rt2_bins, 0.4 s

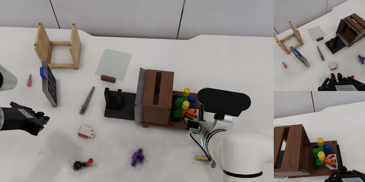R 369 -106 68, 51 -3 -86, -11 -99 -3, 6. L 325 270 179, 37 -31 -87, -58 -81 4, 11. Camera 94 51 776, 46 2 -89, 4 -100 0

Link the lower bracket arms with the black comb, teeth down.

0 131 131 127 122 130 128 255 129 133 126 135 125 128 208
